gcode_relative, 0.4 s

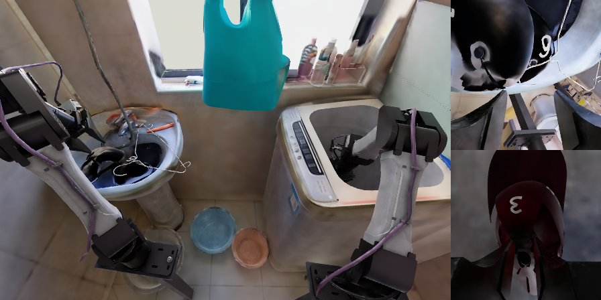R 434 -403 303, 37 -13 -92, 5 -99 15, 23. L 290 528 592, 36 -19 -91, 51 -78 36, 57. Camera -107 5 1034, 68 11 -73, 13 -99 -3

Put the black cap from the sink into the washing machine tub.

T1 G91 G1 X-7.6 Y4.2 Z-47.5 A0.8 B-0.7 C-2.4 S0.0
T2 G91 G1 X0.1 Y15.8 Z-2.7 A1.7 B0.8 C2.7 S57.2
